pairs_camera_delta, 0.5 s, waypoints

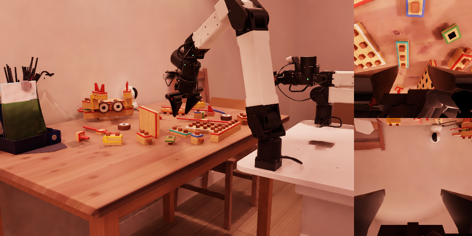R 391 -174 1493, -80 -8 59, -60 14 -79, 88. L 14 -20 1221, -20 86 47, -74 19 -65, 55. Camera 334, 0 -98 -21

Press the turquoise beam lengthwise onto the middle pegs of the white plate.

R: position x=+0 y=+0 z=+0 | L: position x=-2 y=+27 z=+57 rotation rx=-16.6 ry=+4.3 rz=-10.8 grip=-1
